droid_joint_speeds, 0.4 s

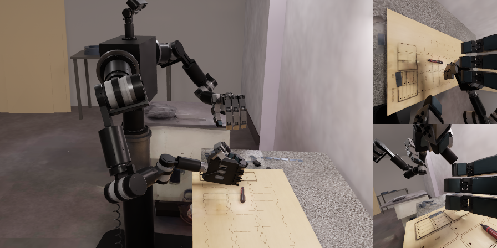R joints 101 -52 -138 -99 139 -46 -10, 429 -127 218, -25 96 10, -54 -23 81, 21, tips -113 -66 130, -105 -107 127, -69 -110 123, -47 -128 117. L joints -110 -50 -52 96 -145 -32 -74, 409 24 279, -1 -25 -97, 72 -68 17, 71, tips -110 56 137, -128 137 136, -102 155 136, -78 174 128. Torso joints 212. Base. Camera 484 -1601 875, -15 93 -34, 99 15 0

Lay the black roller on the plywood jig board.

[0.10, 0.24, -0.14, -0.29, 0.03, -0.44, -1.26, 0.83, 0.000, 0.000, 0.000, 0.000, 0.000, 0.000, 0.000, 0.000, 0.000, 0.000, 0.000, 0.000, 0.15, -0.07, -0.06, -0.35, -0.02, -0.56, 0.49, 0.39, 0.000, 0.000, 0.000, 0.000, 0.000, 0.000, 0.000, 0.000, 0.000, 0.000, 0.000, 0.000, 0.000, 0.000, 0.000, 0.000]
